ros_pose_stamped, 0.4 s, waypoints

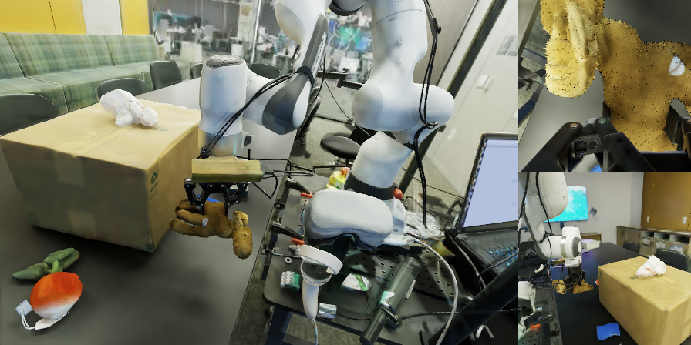R 358 218 168, -3 2 -100, 88 48 -1, 50. Camera 179 664 566, 17 -86 -49, -95 -28 15
pose: {position: {x: 0.3578, y: 0.2180, z: 0.1680}, orientation: {x: -0.508, y: -0.861, z: -0.003, w: 0.016}}
gripper: {position: 0.0499}

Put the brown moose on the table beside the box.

pose: {position: {x: 0.3848, y: 0.3156, z: 0.0767}, orientation: {x: -0.513, y: -0.858, z: -0.003, w: 0.000}}
gripper: {position: 0.0099}
